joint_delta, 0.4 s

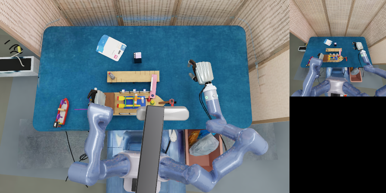R joints 56 -46 2 -115 -41 65 -13, 500 -201 331, 19 65 -74, 88 23 42, 28, tips -33 84 130, -32 134 132, -28 83 92, -42 84 79, -72 98 93. L joints -96 -106 39 -125 -12 113 50, 346 327 149, 5 68 -73, 93 -29 -20, 0, tips 14 91 118, 11 114 118, 15 85 84, 29 85 71, 58 99 87. Camera 167 9 1422, 17 1 -99, 6 -100 0

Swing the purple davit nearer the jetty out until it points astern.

R500500500500500500500505t500500500i500500500l500500500 L540476591503573548471500t500500500i500500500
